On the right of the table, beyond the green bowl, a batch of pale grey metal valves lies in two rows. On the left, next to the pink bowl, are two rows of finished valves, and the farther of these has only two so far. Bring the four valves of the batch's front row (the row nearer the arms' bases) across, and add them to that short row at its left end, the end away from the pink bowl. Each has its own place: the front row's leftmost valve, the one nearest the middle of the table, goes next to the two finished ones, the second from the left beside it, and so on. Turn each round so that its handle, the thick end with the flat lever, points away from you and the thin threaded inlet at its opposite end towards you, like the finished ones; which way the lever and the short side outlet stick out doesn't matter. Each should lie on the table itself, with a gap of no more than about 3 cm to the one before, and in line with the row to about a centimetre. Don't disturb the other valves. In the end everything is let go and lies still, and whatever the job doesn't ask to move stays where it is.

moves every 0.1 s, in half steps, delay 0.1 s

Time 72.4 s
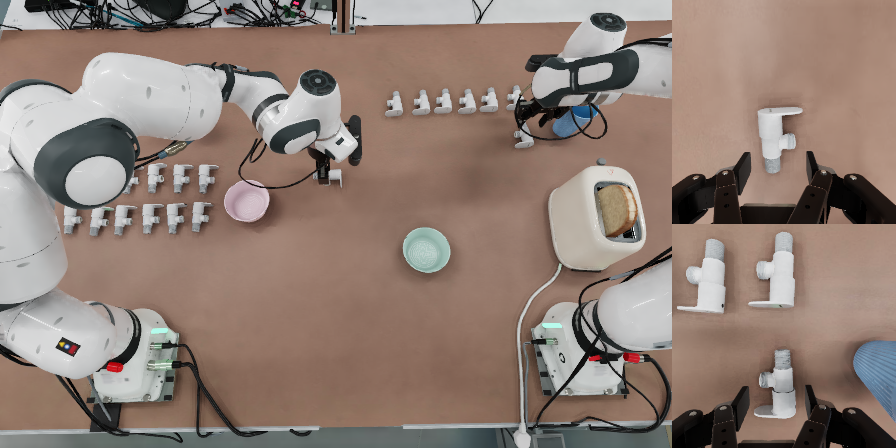C570 R633745412500600500600500503058e636605319 L487746375501600499501499400058e407614317

R496494498 L497494500
R500494494 L496494498
R502494493 L496494498
R503494495 L493494498
R503494495 L495494497
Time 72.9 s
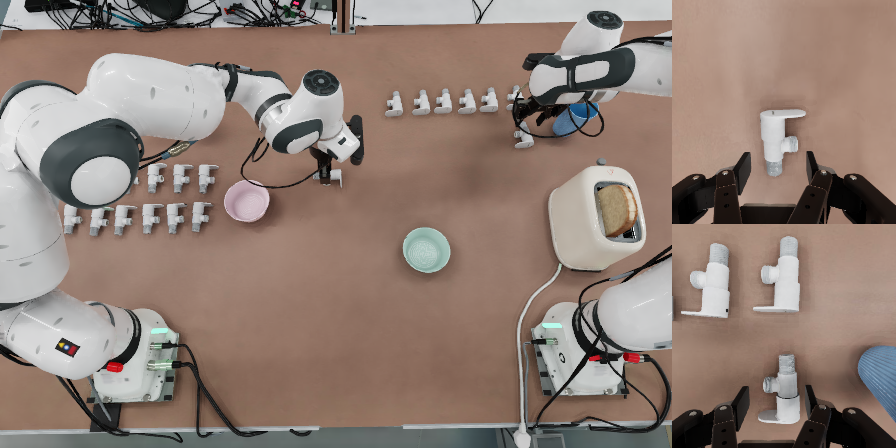C570 R632746413500600500600500503058e635606320 L488747376500600499503499400058e407615317

R503494495 L495494497
R503494495 L495494497
R503494495 L495494497
R503494495 L495496497
R503496495 L496498495
R502498496 L496500495
R500500494 L496502495
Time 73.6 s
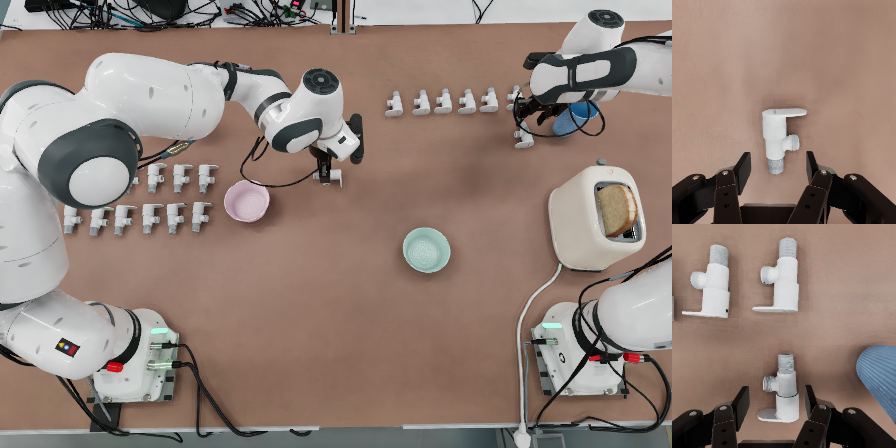C570 R632745413500600500600500503058e635605320 L487746376500600500503500400058e407614317

R500502494 L496502495
R500502494
hold
hold
hold
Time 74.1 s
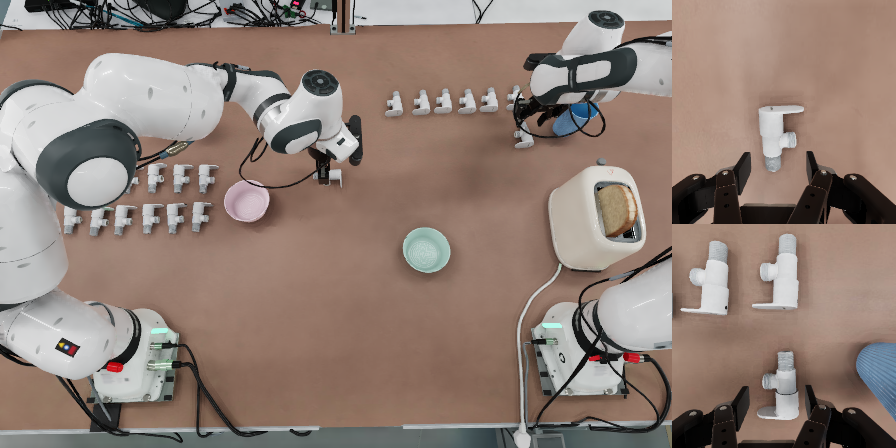C570 R632745412500600499600500503058e635605320 L487746375499600500503500400058e407614317

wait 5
R500518503 L503518500
R500530503501498502500 L503530500
R500540503 L503540500
R500544506 L506544500
R501546507 L510544502
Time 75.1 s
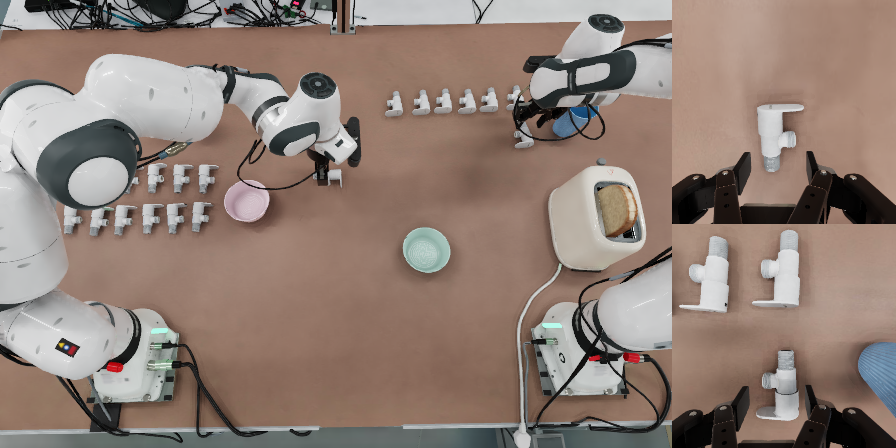C570 R632747411500600500600500504058e635605320 L486748375500600500503500400058e407614317

R501542510 L511542504
R501534510 L512532505
R499532511 L511530506
R501530513 L511528506
R501528513 L512528508
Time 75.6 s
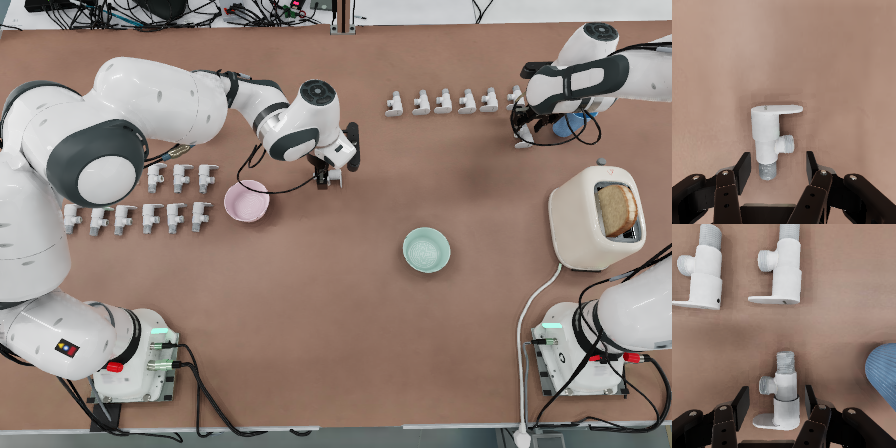C570 R632751411500600500600500504058e635607322 L486752375500600499503499400058e408616318

R501528513 L512528508
R501528513 L512528508
R499526514 L512524508
R499522514 L512520508
R499520514 L514518507
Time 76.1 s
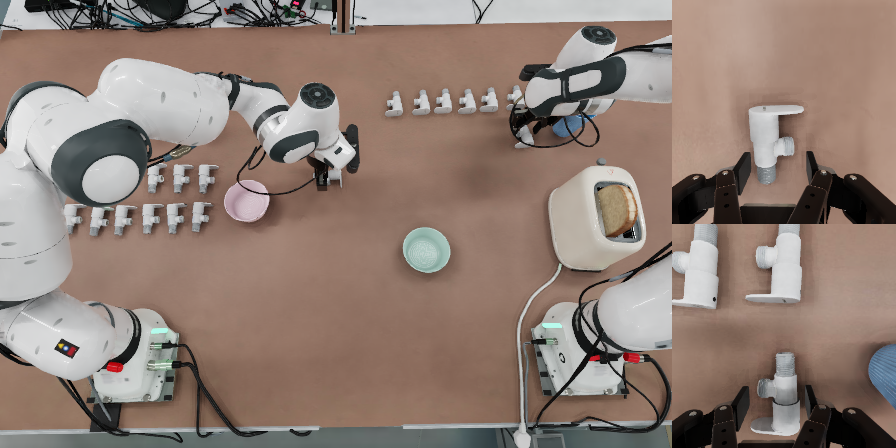C570 R632753410500600500600500504058e635608323 L485754375500600499503499400058e409617319

R499518514 L515516508
R499516514 L512514508
R499516514 L512510508
R499516514 L509506508
R499512514 L505502506
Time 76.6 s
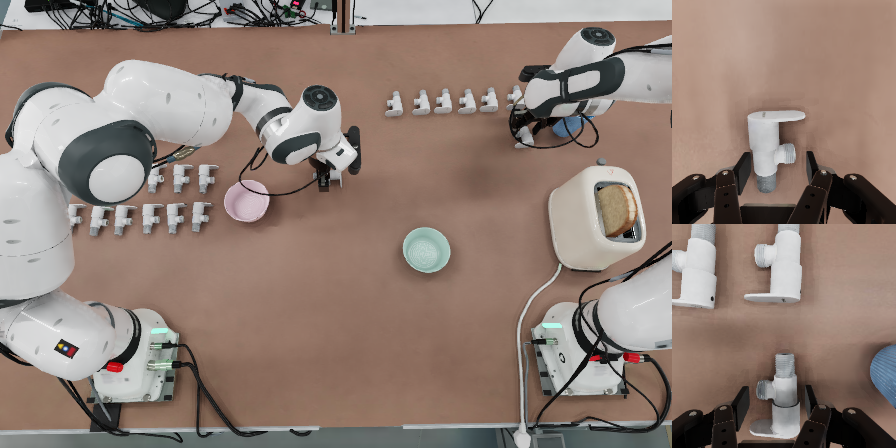C570 R632754410500600500600500504058e635609324 L487756375500600500503500400058e410618320

R498506513
R497502508
R497498503 L496496498
R496496498 L495496497
R499496496 L495498497
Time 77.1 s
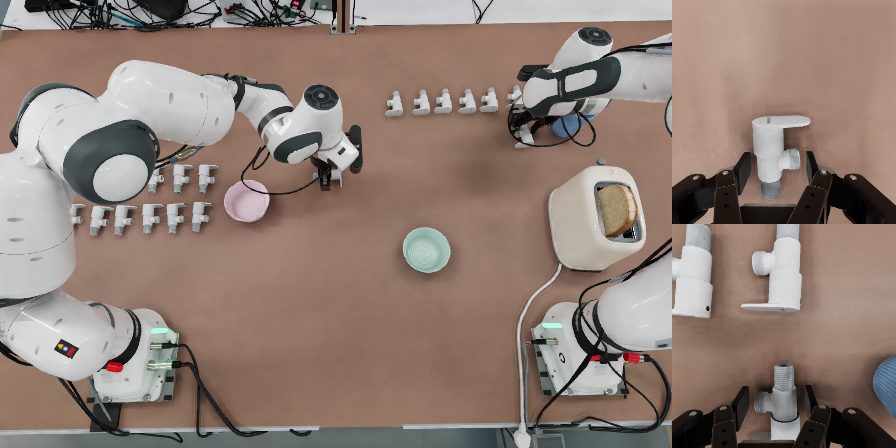C570 R632756413500600500600500504058e635610326 L488757376500600500503500400058e410619320

R499496496 L495498497
R500496494 L495498497
R500496494 L495498497
R500496494 L495498497
R500496494 L495498497
R500496494 L495498497
R500496494 L495498497
R500496494 L497496497
R500496497 L497496497
R500496497 L497496497
R500496497500500500460 L499496498500502500460
R500496497500500500460 L499496498500502500460
R500498497500500500460 L499496498500502500460
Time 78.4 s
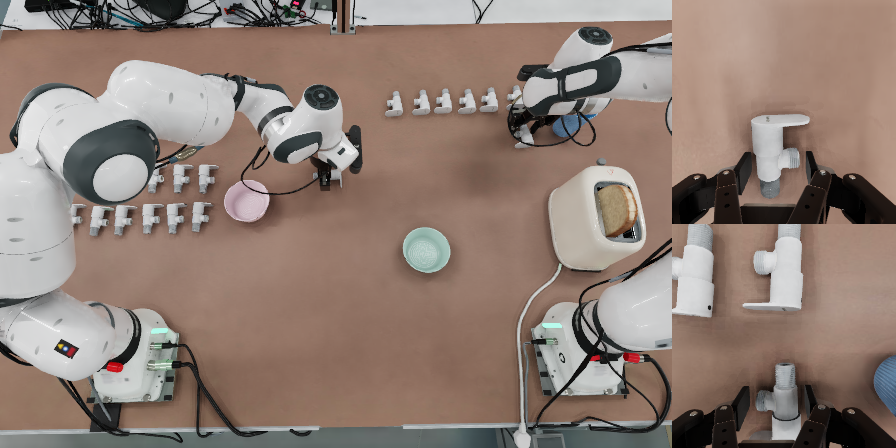C570 R632755413500600500600500504041e636610325 L487757376500600500503500400041e410619320

R500500497500500500460 L499498498500502500460
R500500497500500500460 L499498498500502500460
R500500497500500500460 L499498498500502500460
hold
hold
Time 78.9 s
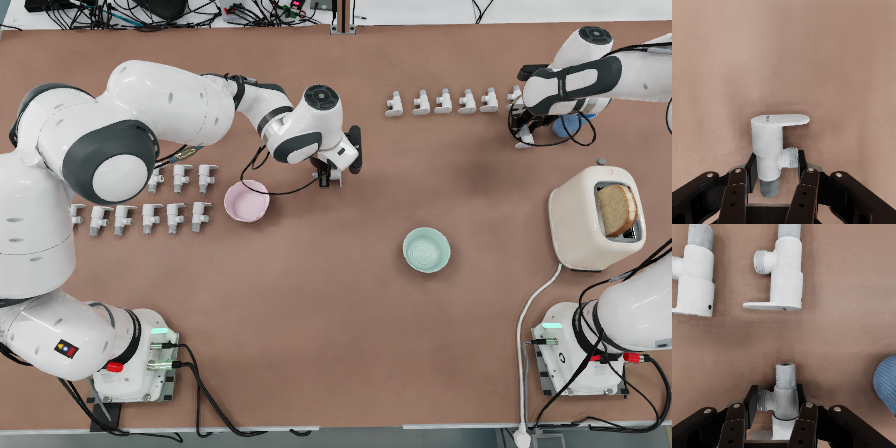C570 R632755412500600500600500504041e636610325 L487756376500600500502500400041e410619320

hold
hold
R500480497 L501478502
R500460500 L503458500
R493434498 L493434498
R485416498 L486416496
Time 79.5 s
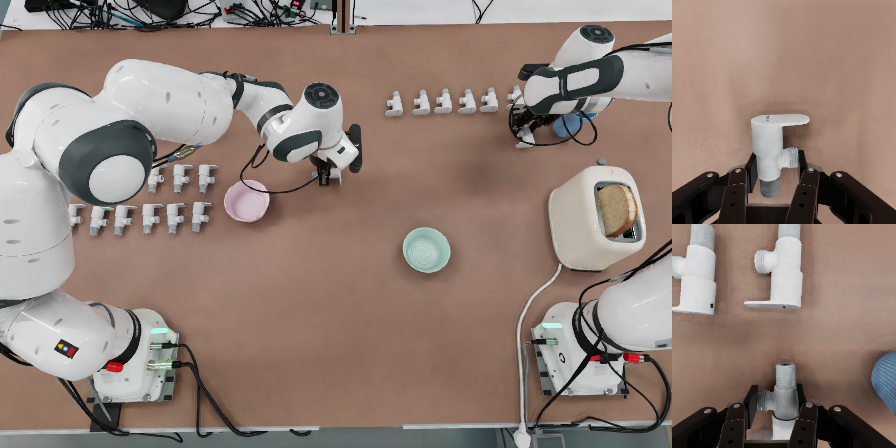C570 R632753412500600499600500504041e636609324 L487754376499600501502501400041e409617319

R467414492502492499490 L462416493497492497490
R450420485502484499490 L444422490496482495490
R433436481500478497490 L426440488495474497490
R425452478500474497490 L416454483493470495490
R419468477500472497490 L412468481493468495490
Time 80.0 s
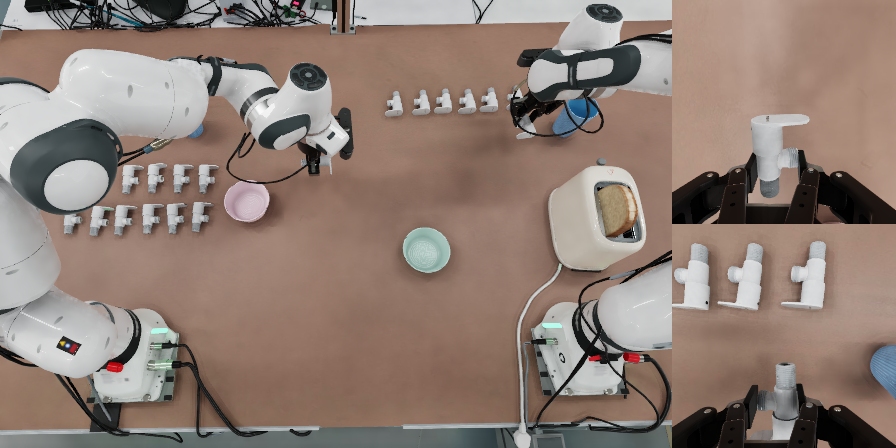C570 R624739410498600499599502511041e634602316 L478740377498600502507503400041e403608313

R421476479502472496490 L412476481495464494490
R422484480500472494490 L415482484496464493490
R423488482502470493490 L419486486499464493490
R422490483502470493490 L419490489501464492490
R423492485502470493490 L420494490501462492490
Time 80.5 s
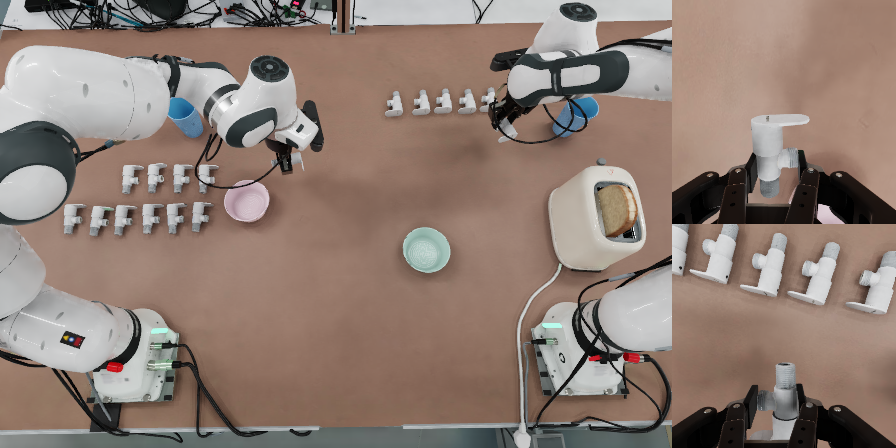C570 R607735405497600499596503528041e631600312 L460736376496600500524501403041e395601306

R423494485502470493490 L420494493501462492490
R424496486503470495490 L419494496501462492490
R423496488503470495490 L421494497502462490490
R423496488505470493490 L422492499502462490490
R423496490505470493490 L422492499503464492490
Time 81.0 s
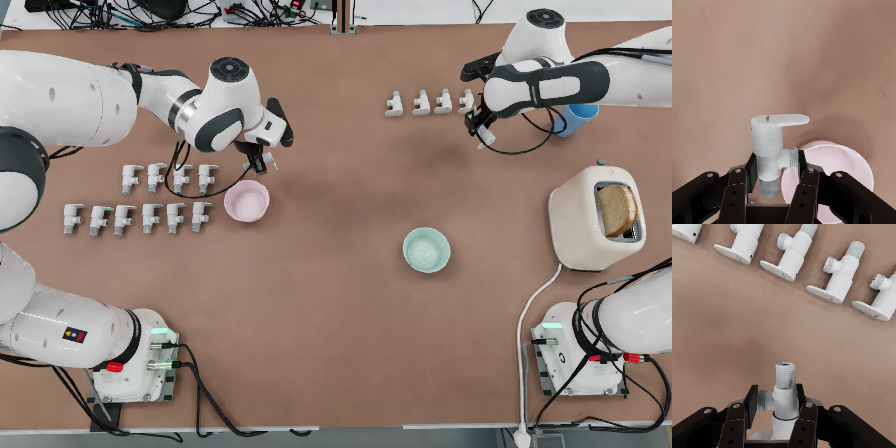C570 R590735400497600498589504545041e627600311 L441736374496600499541501409041e389596300

R420496493505470493490 L421492500503464492490
R418498494503470495490 L421492500503464492490
R416498499503470495490 L421492500503462492490
R415498503503470495490 L422492502503462492490
R412500505503472495490 L423492503503462492490
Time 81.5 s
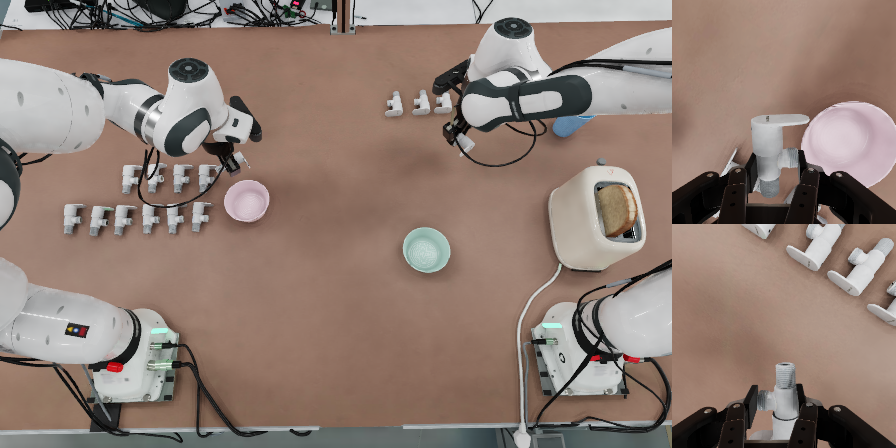C570 R573734393498600498578503562041e622600309 L421736373497600498559501419041e384593294

R409504508503472495490 L422492505505464493490
R407510509503470495490 L422492505505464493490
R406512511503470495490 L422492505505464493490
R404514512502470496490 L423490506506462492490
R403514510502472496490 L422490507506462492490
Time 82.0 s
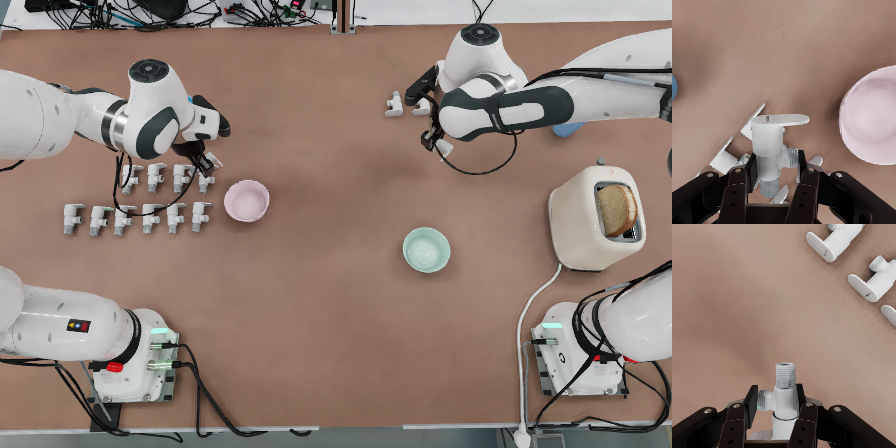C570 R557733388498600499566502575041e618601310 L403736372497600497572501431041e380591290

R401514512502472496490 L420490509506462492490
R401514512505472496490 L420492509506464495490
R401514512505470496490 L419492510506464495490
R400514510505470496490 L420492512506464495490
R400514510503470495490 L420492512506464495490
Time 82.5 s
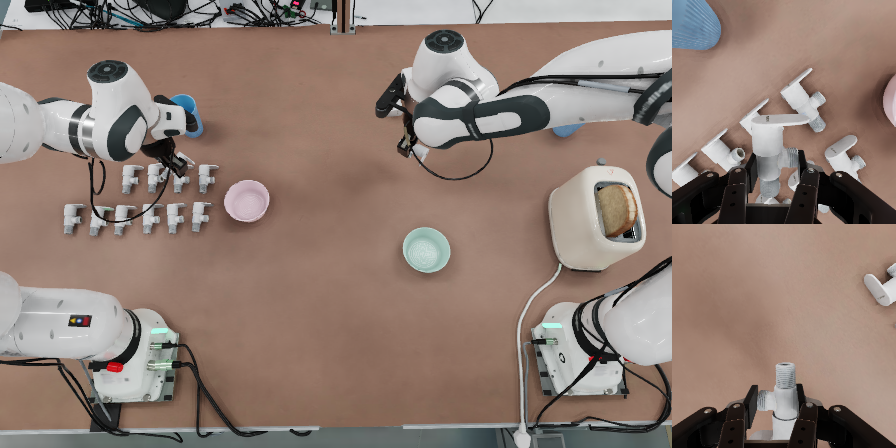C570 R542733385498600499553502585041e613604312 L387736371497600497583501444041e377590287

R399514511502472496490 L418492513508462493490
R399514511503472497490 L418492513509462495490
R399516511503472497490 L418492513507464496490
R399518511505472496490 L417492511507464496490
R397520510505472496490 L416492513507464496490
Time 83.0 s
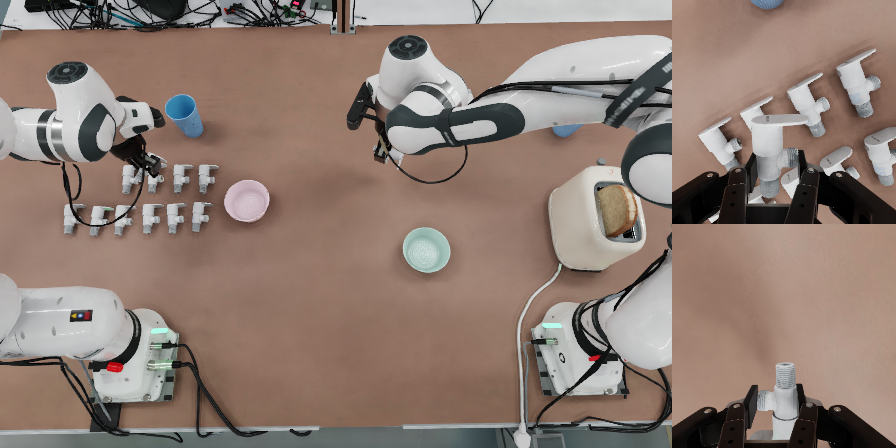C570 R525732380498600498536503593041e607609314 L370736371498600497592501460041e373590286

R394520510505472496490 L414492514507464496490
R394524510505472496490 L412496515507464496490
R394526510505472496490 L412498518507464496490
R397532510505472496490 L412504521507464496490
R397538510505474496490 L412510524506462498490
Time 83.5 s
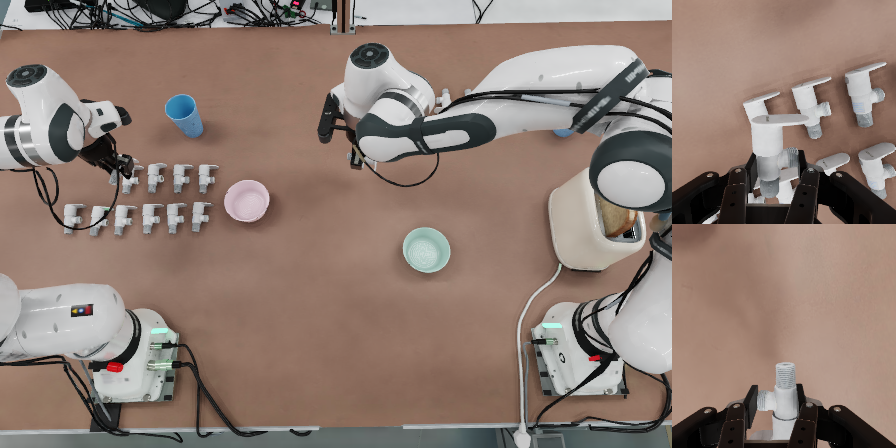C570 R507733376499600498517502599041e598617317 L351736369499600497598501479041e369590286

R400548510505474496490 L413524528506462498490
R401556512505474496490 L413536531506462498490
R415570515506478498490 L424556534506468498490
R429578519506482498490 L437568537503472497490
R447574522506488498490 L452566536503478497490
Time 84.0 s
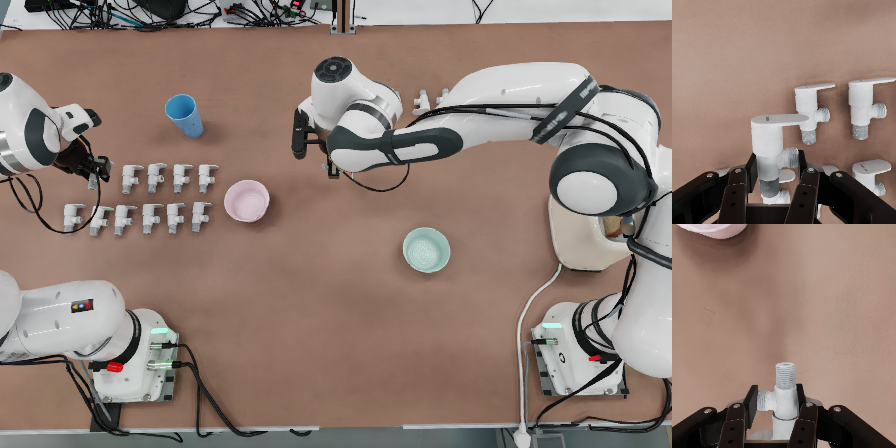C570 R493738372499600498502503600041e590626319 L338739367499600499600501495041e366591289

R464570526506492498490 L469562538503484497490
R475562527506496498490 L478556538504488499490
R482550529506498498490 L483542536504492499490
R484546527509500498490 L486538533504492499490
R484542527509500498490 L488534535504494499490
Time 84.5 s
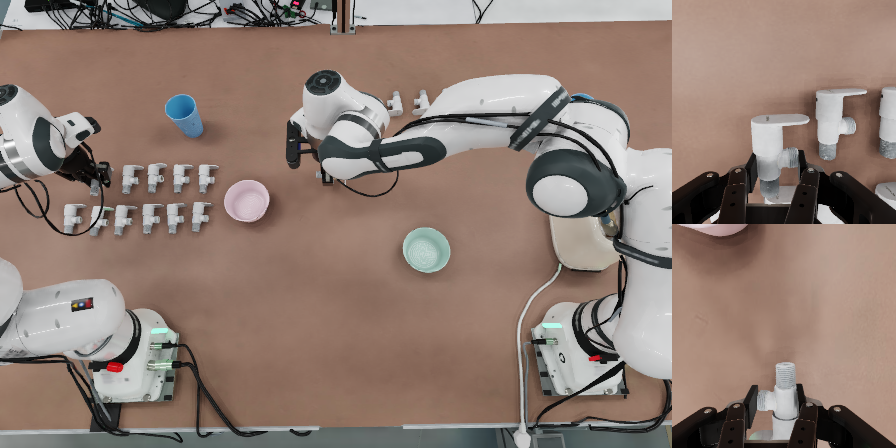C570 R489747372499600496497504600041e587633321 L334748368500600498600500500041e363594298

R484542524509500498490 L489530533504494499490
R484542524509500498490 L489530533504494499490
R484544524509500498490 L489532533506494498490
R484540527510500499490 L491528532506494498490
R484538527510500499490 L491526532506494498490
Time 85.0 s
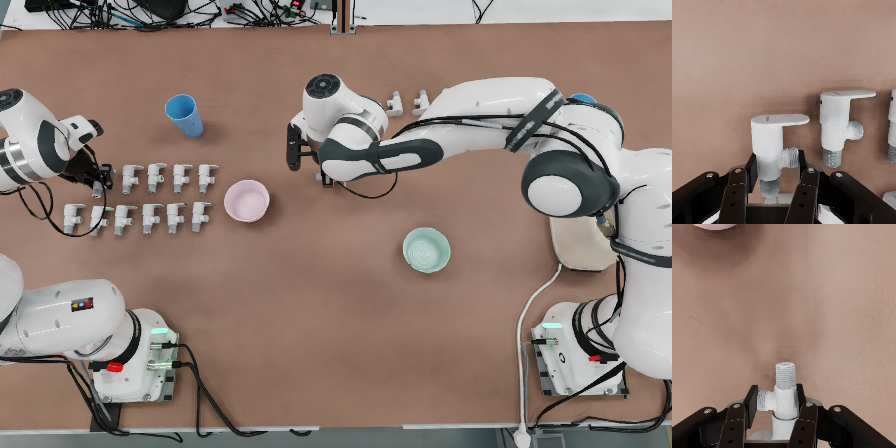C570 R489750372499600495497505600041e586635322 L334752368500600498600501501041e363596301

R485538526510500499490 L491524532504496499490
R487536527510500496490 L491522532504496499490
R487534527510500496490 L491520532504496499490
R487530527510500496490 L491518532507496499490
R487528525510500496490 L491516532507496499490
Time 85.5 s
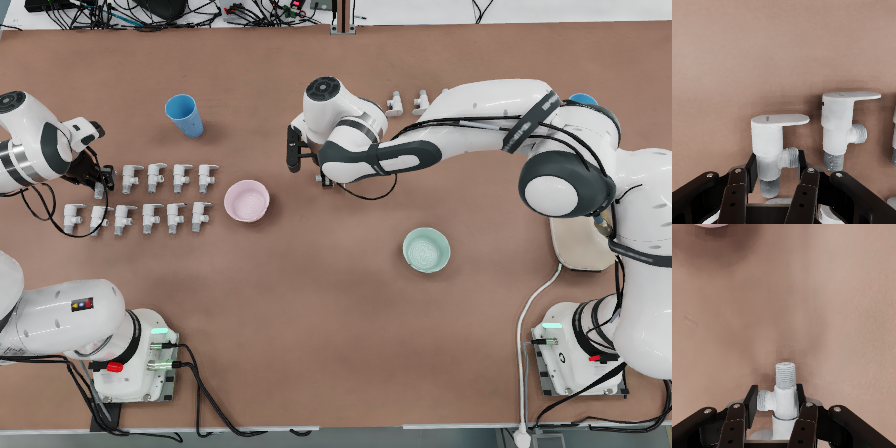C570 R489752372499600495497505600041e585636322 L334753368499600497600501501041e362597303

R488526526510500496490 L492516531506496498490
R490526525510500496490 L492516528504496499490
R487524522507502499490 L491514524
R488514516506504500490 L492512518
R489504512504504502490 L495506510
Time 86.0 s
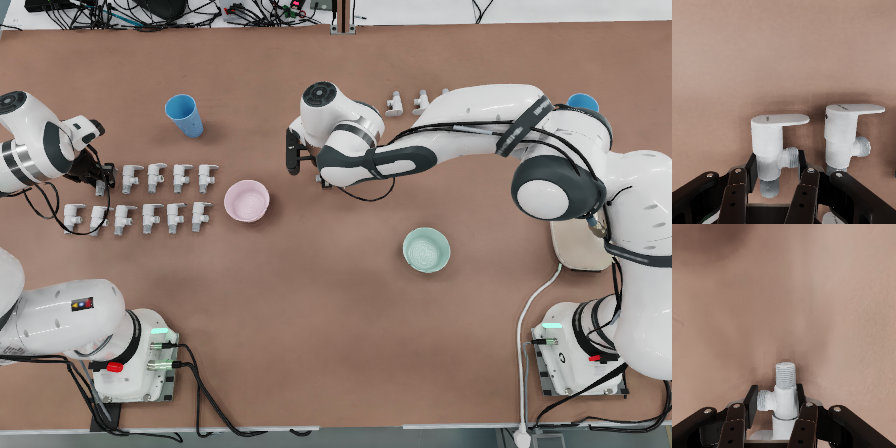C570 R488755374501600498496502600041e584639322 L333755371500600500600500503041e362598305

R497500508 L498502504
hold
L502494499
L500494497
L500494497
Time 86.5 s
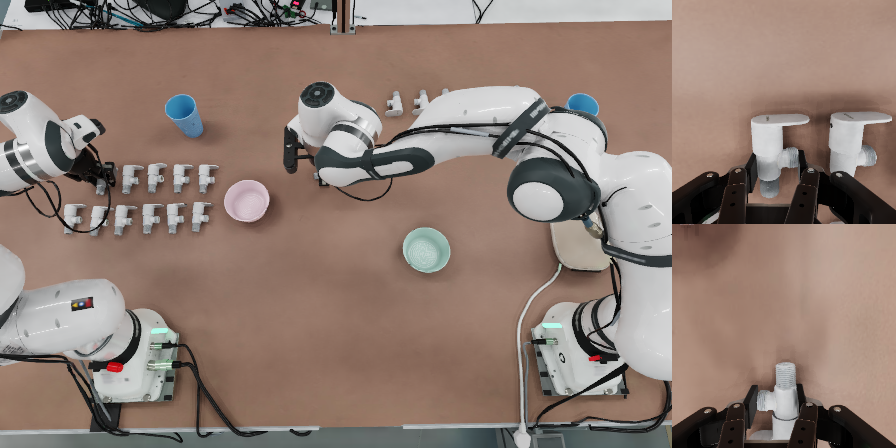C570 R487755375500600500497500600041e583641322 L332756372500600500600500503041e361599307

L502494496
L502494496
L503494497
L503494497
R503500497 L503494497
R503500497 L502494496
R503500497 L502496496
R503500497 L502498496
R503500497 L503498495
R503500497 L502500493
R503500497 L502500493
R503500497 L502500496
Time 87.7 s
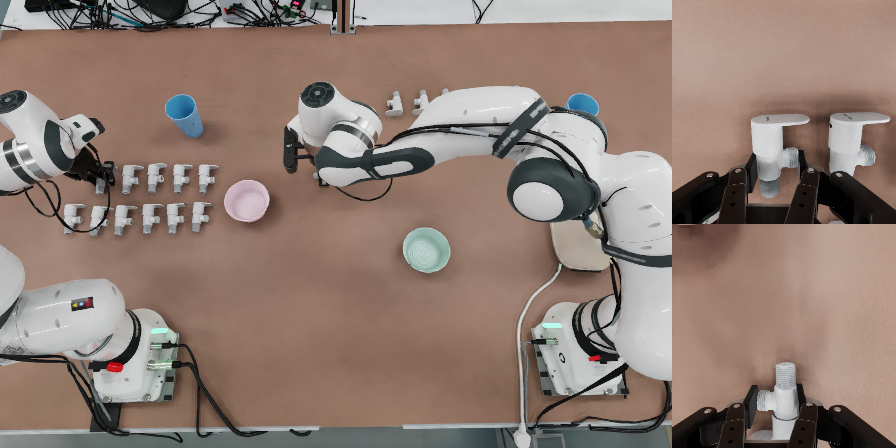C570 R487755376500600500497500600041e583641322 L332756372500600500600500503041e361599306

R503500497
R503500497500500500514 L500500500500500500514
R503500497500500500510 L500500500500500500510
R503500497499500498510 L500500500500500500510
R503500497499500498506 L500500500500500500505
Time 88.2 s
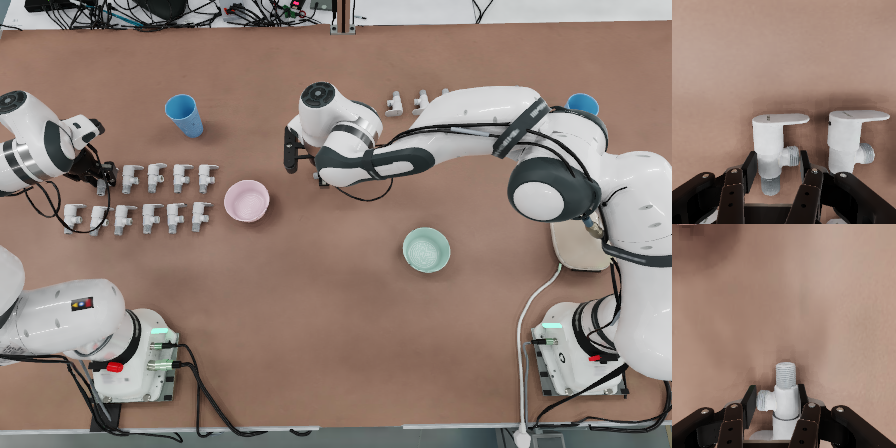C570 R487755375500600500497500600048e583640322 L333755372500600500600500503049e361599306

R500496500
R498494501 L500504497
R497492500 L500504497
R497492500
R497494500
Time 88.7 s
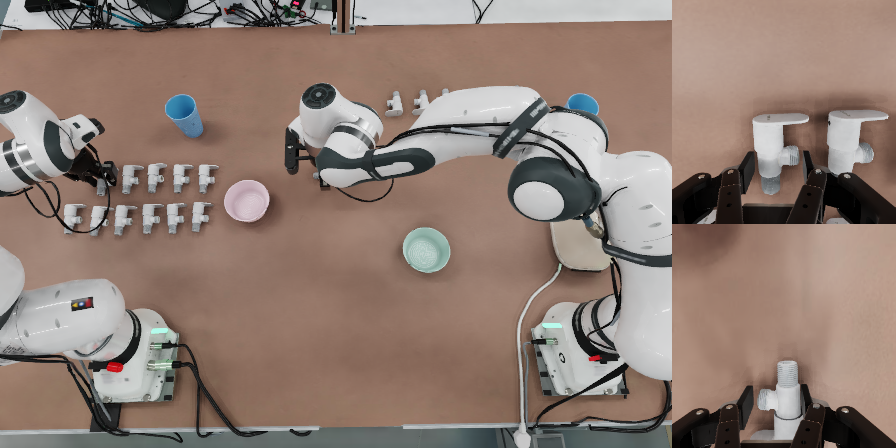C570 R488756375500600500497500600051e583640322 L333755372500600500600500503051e361599306

R497496500
hold
hold
R499488498 L500482500
R498476501 L500460500
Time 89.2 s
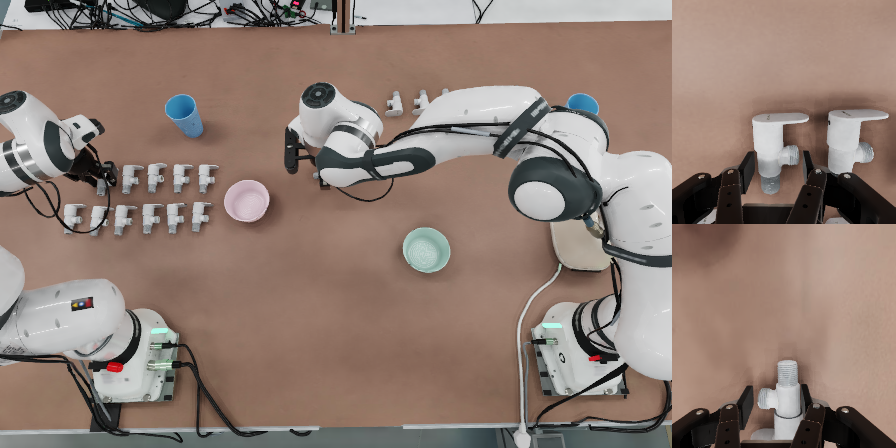C570 R488755375500600500497500600051e583640322 L333755372500600500600500503051e362598305

R498462501 L508434501
R498452501 L516410500
R500448500 L536408498500506500507
R503446500 L554414495500512503507
R507448499498502501538 L574434494498518504507
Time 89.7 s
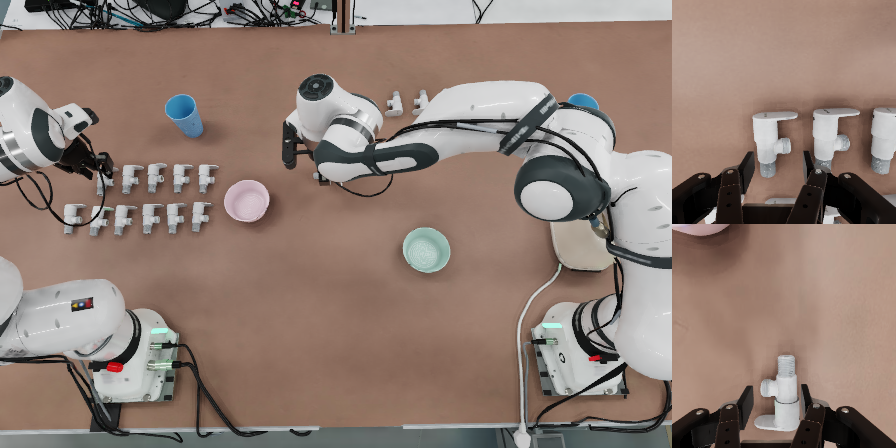C570 R487748376501600501497499600051e584637321 L336745373502600501600498502055e364594298

R510450499497502503538 L586450492498522504500
R517454498496502501537 L591466492498524504500
R524458495496500501525 L590476493500526506500
R532460494496504501512 L588482495498526507500
R536462493494508502500 L590486496498526507500
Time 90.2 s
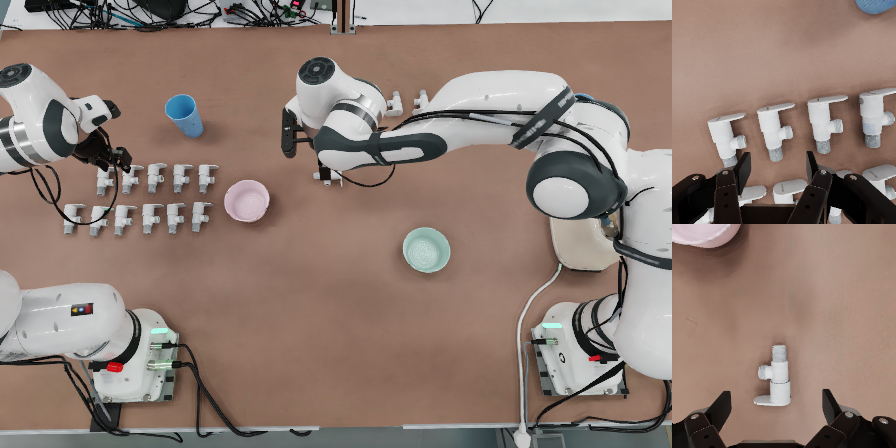C570 R489738378501600502498498600088e587632320 L353737373503600501599497486058e369591289

R540462491494512502500 L588488498500526506500
R543464492494516502500 L588490498500526506500
R546466492494516502500 L587490499500528506500
R547468490494518502500 L587490499500528506500
R547470490494518502500 L588492500500528506500
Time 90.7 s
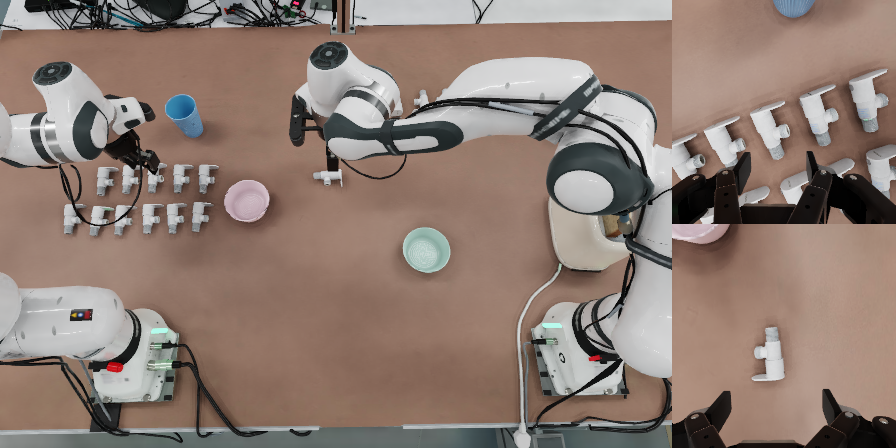C570 R496730380501600502505498600088e592625319 L373736373503600500594497467058e373590287

R549472492494518502500 L588492500500530506500
R550474494494518502500 L586492502501530507500
R550476494495518504500 L586492504501530507500
R551476495495518504500 L587492506501530504500
R550478496495518504500 L587492509501530504500
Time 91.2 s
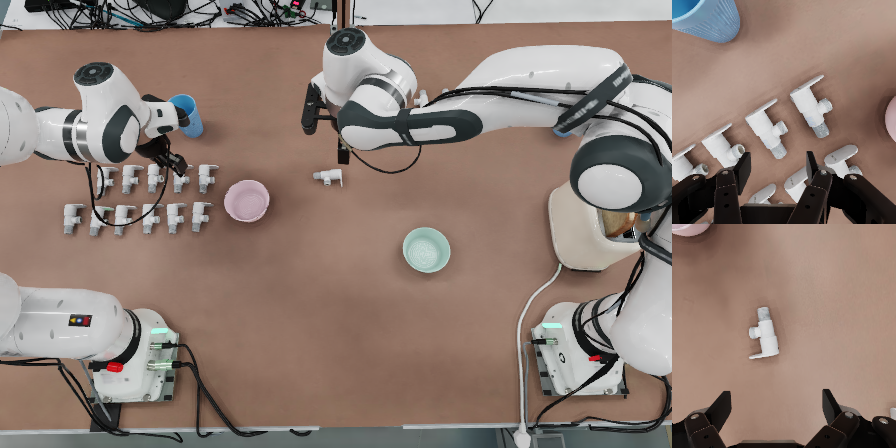C570 R504725382502600501515498599088e597618318 L391736372502600500587498451058e377590287

R550478499497518505500 L588492513501530504500
R548480500497518505500 L590494517501530504500
R549482502497518505500 L592498520500530506500
R548482503498520507500 L593502522500530506500
R548484503498520507500 L595506523500532506500
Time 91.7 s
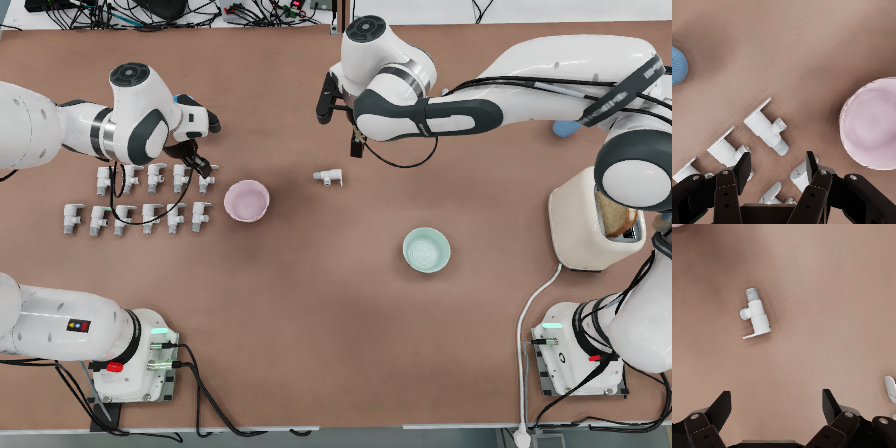C570 R512721383503600500523499597088e602613316 L407734371502600501578499437058e380590286

R549484505500520506500 L596510522498530504500
R549484505500518506500 L598510524498530504500
R548482506498518507500 L598512524498532504500
R546482505498518507500 L599510525498532504500
R548482506498520507500 L599512525500532506500
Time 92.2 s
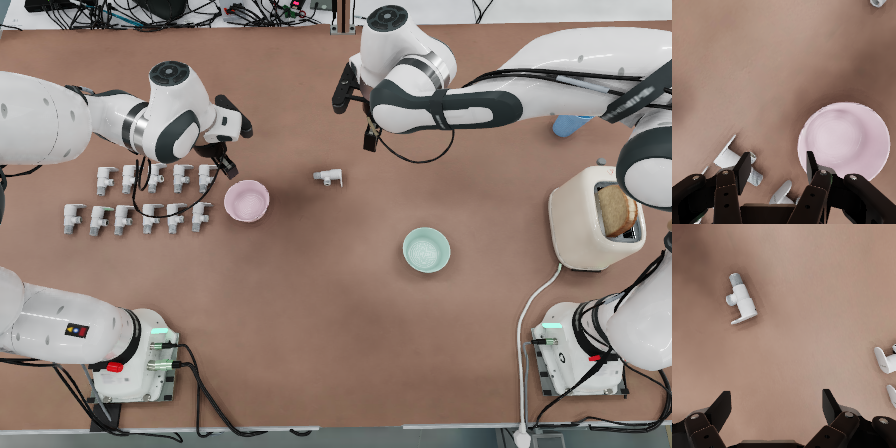C570 R522718385503600500532499595088e606609314 L425734371502600500565499424058e384591290

R548482506501520507500 L599512525500530506500
R546484507501520507500 L602512525500530506500
R546482507501520507500 L602512525498530504500
R545482506499520508500 L603512524498530504500
R546482507499520508500 L602512525500530503500
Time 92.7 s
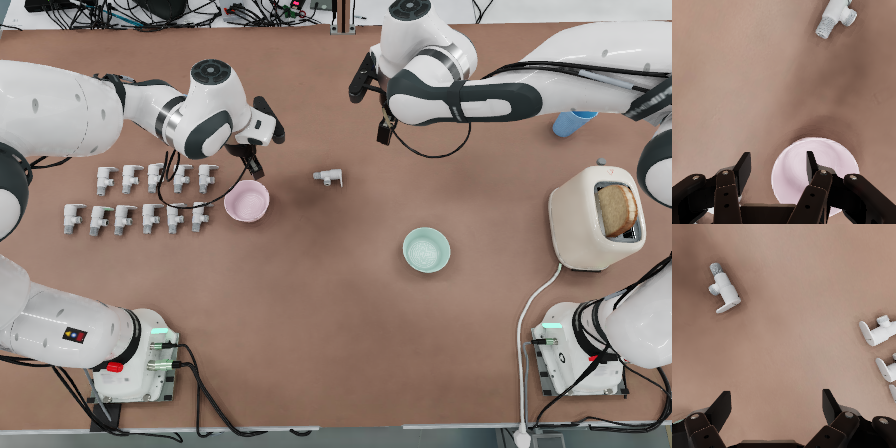C570 R532715388503600500543498590088e611604311 L445734372502600500548499412058e389594296

R546482507499518508500 L603514527501530504500
R546482507501518507500 L603514527501530504500
R545480509501520507500 L605516526501530504500
R543480507501520507500 L605520526501530504500
R543480507499520508500 L605522526501530504500
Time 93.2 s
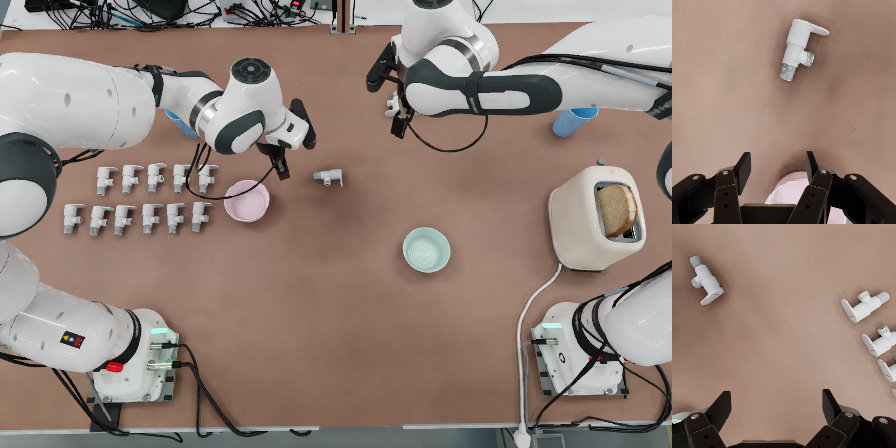C570 R540712390504600500550498587088e614602308 L461733372502600500533499406058e394598301

R543480507499520508500 L606528527501530504500
R545480509499520508500 L606534527501530504500
R543482507501518507500 L599542528501528504500
R538482507501516507500 L585548527501526504500
R530484503501514507500 L571548526501522504500
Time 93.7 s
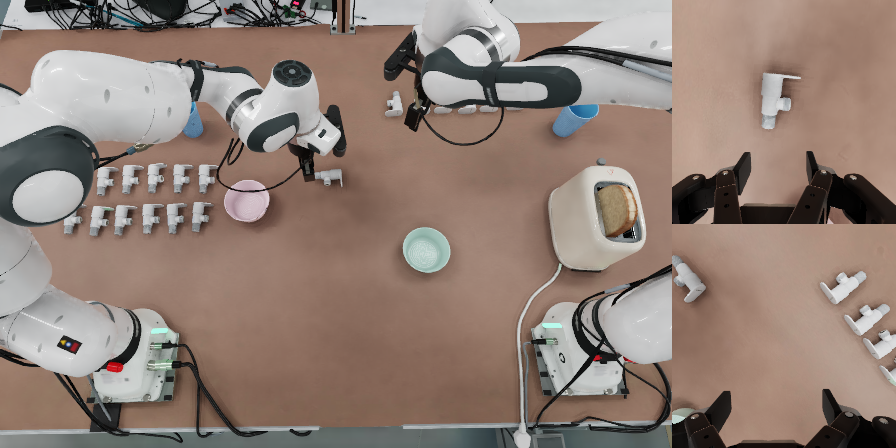C570 R550709393503600500559498581088e618599305 L480737372502600500514499401058e401605309

R528484502499516508500 L552548526501516504500
R527486503499516508500 L538544525501514504500
R527486503499514508500 L527540525503510503500
R518488503499510508500 L518530524503508503500
R514490501500510506500 L514524522503506503500
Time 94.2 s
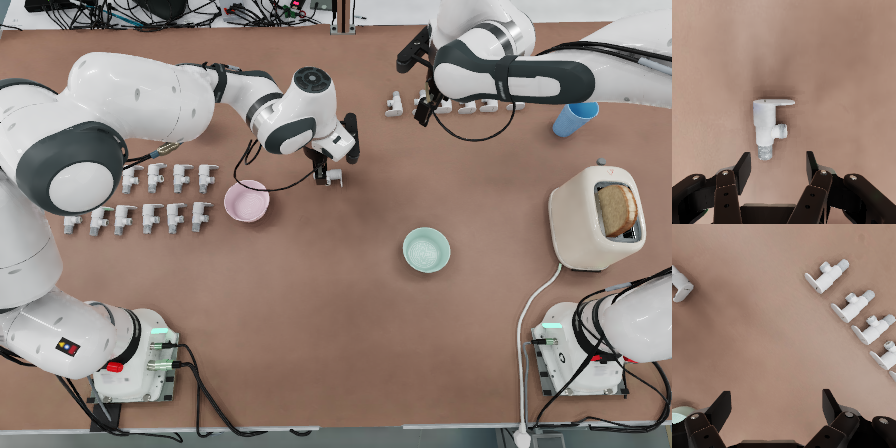C570 R555707394503600500564498577088e620597303 L485743373501600498506498400058e405610314

R513490499500510506500 L513520521504504505500
R513490499500510506500 L513518521505504503500
R516488500498510507500 L511520519505504503500
R518488500498510507500 L511520519504504505500
R516488500498508507500 L511520519
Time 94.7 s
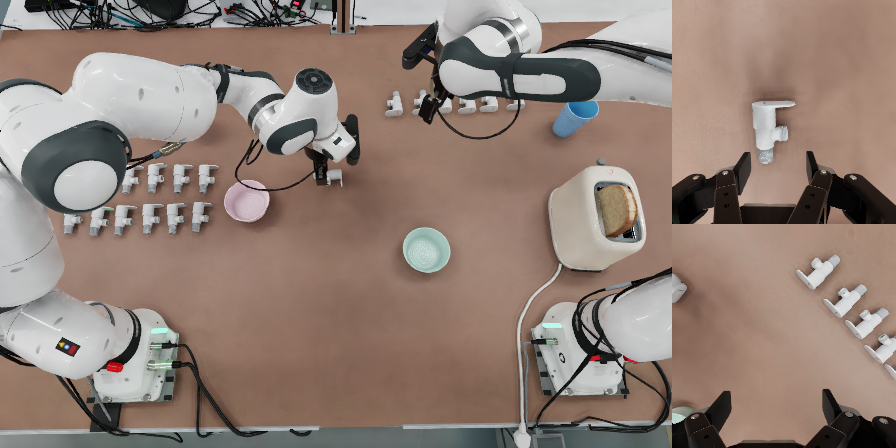C570 R558706395503600500566498575088e621597303 L486743373501600498504498400058e406611315

R509490498498508507500 L511520519
R503492495498506507500 L511518519
R500494494498504507500 L510516521
R498494494498504507500 L510514518
R498494494500504506500 L508512512
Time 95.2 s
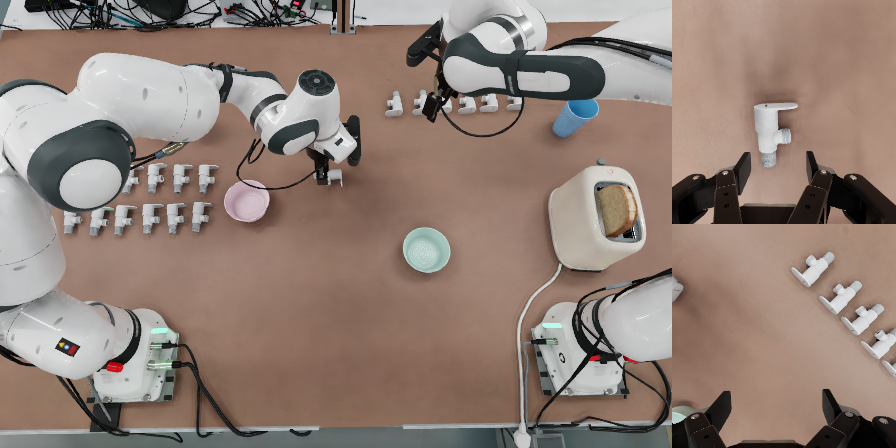C570 R559705395503600500568499574088e621596302 L487745375500600499502499400058e406612316

R500494497500504506500 L504506507
R499496498
L497498500
L496496498
R497502503 L496496498
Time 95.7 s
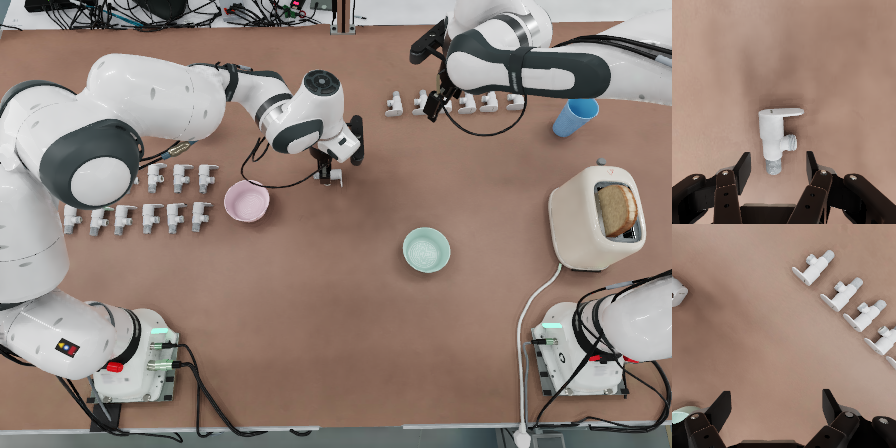C570 R560704394501600499570500572088e622596301 L488746376500600499502499400058e408614317

R497504503 L496496498
R497502503 L496496498
L496496498
L496494498
L496494498
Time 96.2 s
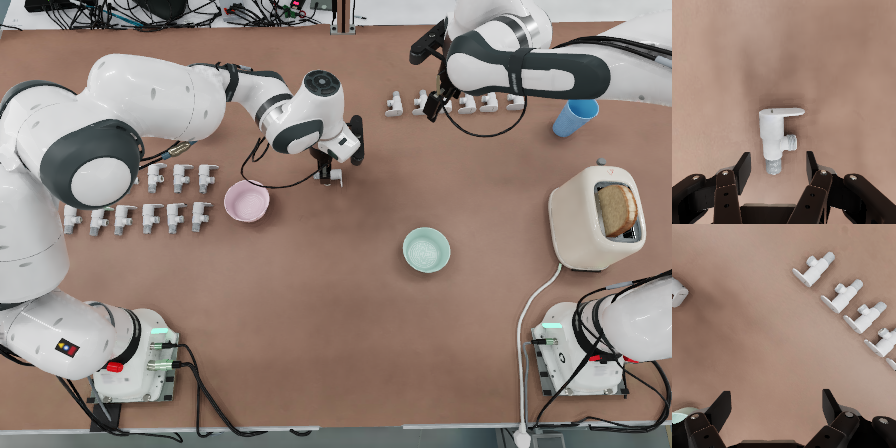C570 R559704394500600499569500572088e622596301 L488746376499600500503500400058e408614317

L496494498
L496496498
L495498497
L496500495
L496500495
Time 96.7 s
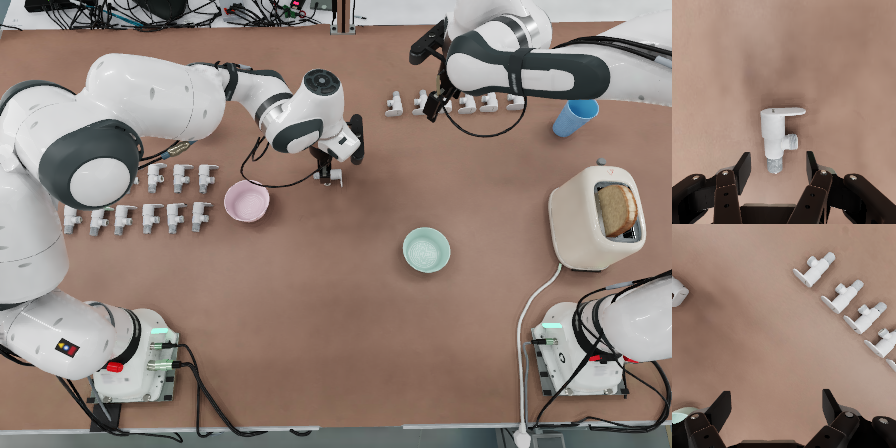C570 R559705394500600499569500572088e622596301 L488746376499600500503500400058e408614317

L496500495
L497516497
L499530498
L500536500
L507540502
L514542504
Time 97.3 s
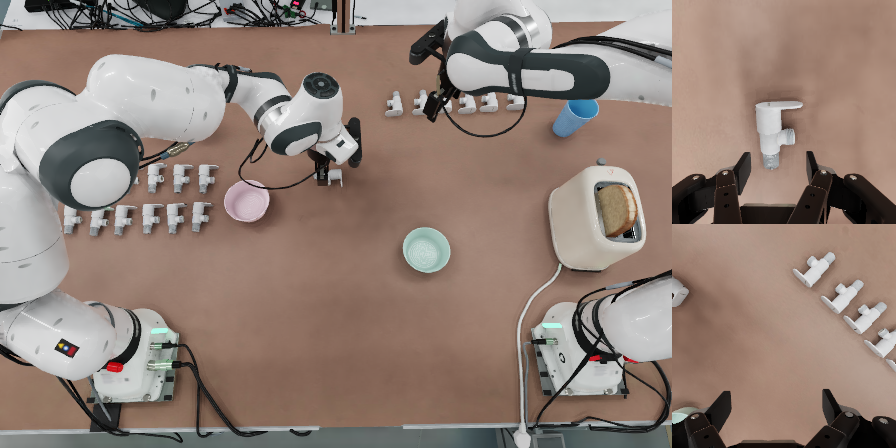C570 R559705394500600499569500572088e622596301 L485748375497600499503500400058e408614317

L517542507500500494500
L518536508502500493500
L518534508502500493500
L518534508500500494500
L518532505
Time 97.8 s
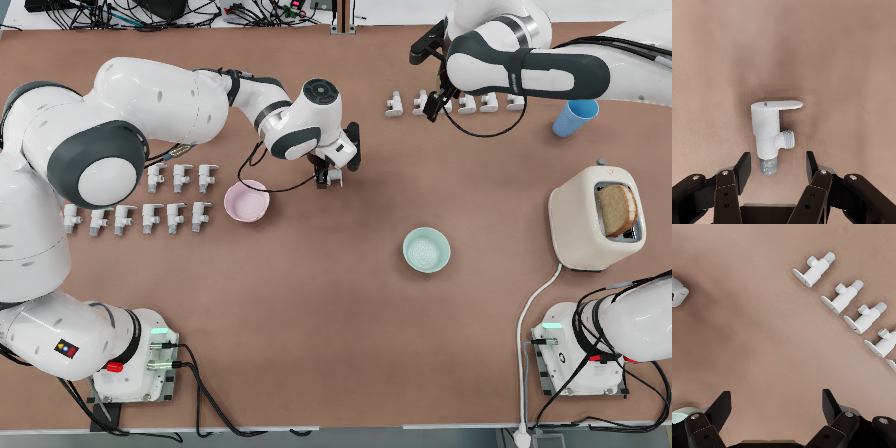C570 R559705394500600499569500572088e622596301 L485751375497600500502500400058e408616318

L519530507
L521530509502500493500
L519526510502500493500
L519524510500500494500
L518522508
